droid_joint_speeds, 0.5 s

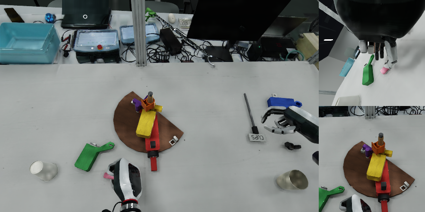R joints 40 -116 127 -193 -66 -37, 460 -506 226, 16 97 -19, 95 -21 -24, 38, tips -29 109 192, -30 162 193, -52 159 185, -19 106 114, -62 116 85. L joints 4 -152 -63 102 25 80, 318 107 51, 5 25 -97, -98 20 0, 34, tips -66 -103 177, -64 -158 180, -84 -159 173, -37 -102 119, -79 -117 77. Camera 186 -29 844, 50 -7 -86, -6 -100 5

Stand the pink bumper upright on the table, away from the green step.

[0.00, 0.00, 0.00, 0.00, 0.00, 0.00, 0.62, 0.000, 0.000, 0.000, 0.000, 0.000, 0.000, 0.000, 0.000, 0.000, 0.000, 0.000, 0.000, 0.000, 0.000, 0.000, 0.00, 0.00, 0.02, -0.02, 0.00, 0.00, 0.60, 0.000, 0.000, 0.000, 0.000, 0.000, 0.000, 0.000, 0.000, 0.000, 0.000, 0.000, 0.000, 0.000, 0.000, 0.000]
